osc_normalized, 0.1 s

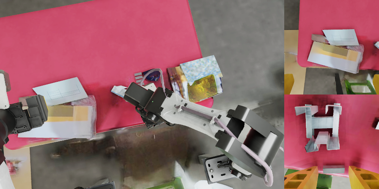R 211 -38 13, -1 -1 -100, 20 -98 1, 37. L 271 296 311, 45 0 -89, 0 -100 0, 94. Camera 111 36 959, 19 -5 -98, -23 -97 0

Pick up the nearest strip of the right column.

[0.000, 0.000, 0.000, 0.001, 0.001, -0.031, 0.23, 0.000, 0.000, 0.000, 0.000, 0.000, 0.000, -1.00]
